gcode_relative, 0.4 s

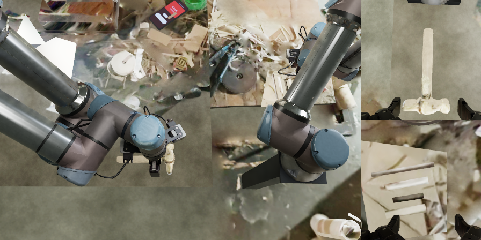R 473 -519 41, -16 1 -99, 99 -5 -16, 88. L -7 110 406, 1 0 -100, 100 3 1, 88. Camera -180 26 1357, 30 1 -95, 2 -100 0

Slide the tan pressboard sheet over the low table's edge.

T1 G91 G1 X1.5 Y26.2 Z-12.7
